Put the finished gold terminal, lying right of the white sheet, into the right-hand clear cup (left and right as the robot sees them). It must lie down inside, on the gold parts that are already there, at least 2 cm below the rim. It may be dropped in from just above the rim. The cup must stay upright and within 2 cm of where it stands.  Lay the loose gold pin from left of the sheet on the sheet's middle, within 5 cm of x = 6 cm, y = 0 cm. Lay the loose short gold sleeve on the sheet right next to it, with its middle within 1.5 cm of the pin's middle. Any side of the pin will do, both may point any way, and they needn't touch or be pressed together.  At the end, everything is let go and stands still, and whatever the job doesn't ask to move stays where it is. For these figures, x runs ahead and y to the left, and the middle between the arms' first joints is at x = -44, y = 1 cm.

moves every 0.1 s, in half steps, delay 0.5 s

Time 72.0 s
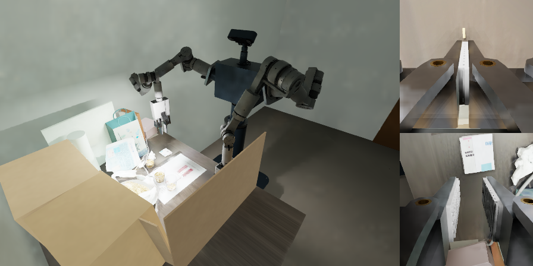C535 R453665482500600500423500436020e416618534 L534698396499600500571501570000e566549403

L493488507500578500517
L493490507501578501500
L491490505501578501500
L491492505500578500500
L490496506500578500500
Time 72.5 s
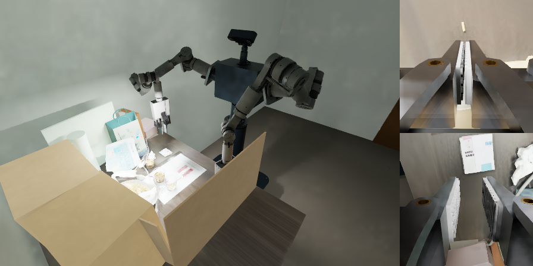C535 R453665482500600500423500436020e416618534 L534693395500600499585501553008e569547402

L490498506500578500500
L494510505500574500500
L497520505501566499500
L500522503501534499500
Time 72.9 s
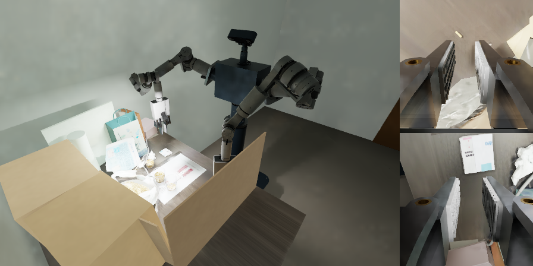C535 R453665482500600500423500436020e416618534 L532691397499600499600500493017e574548395

L499522501
L500512500
hold
hold
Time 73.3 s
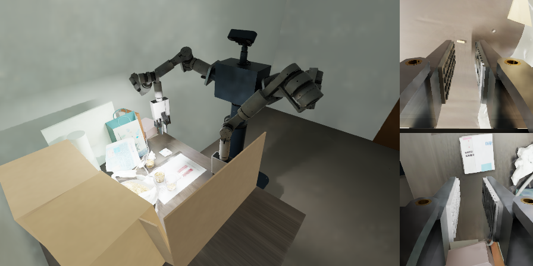C535 R453665482500600500423500436020e416618534 L531692398500600499578500438017e577553391

hold
L499502501
L499504501
L499504501
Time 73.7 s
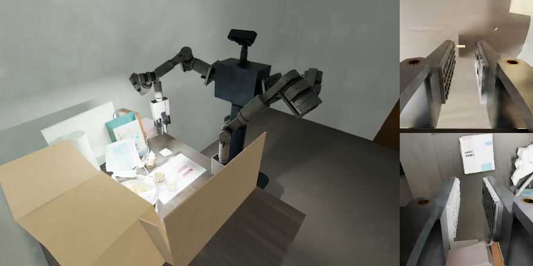C535 R453665482500600500423500436020e416618534 L531695398500600500572500431017e577556389

L499504501
hold
L497502500
L497504500
L499504501
L497504503
